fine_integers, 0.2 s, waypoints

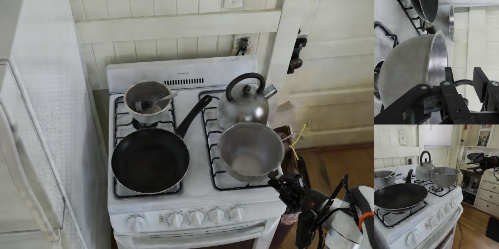R 421 -222 197, 91 36 -21, 22 1 98, 27. Camera -37 252 1220, 57 -25 -78, -41 -91 0
42076,-22170,19675,12010,16339,13838,2682

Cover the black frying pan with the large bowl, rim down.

42177,-28753,16825,10505,15979,14591,2722
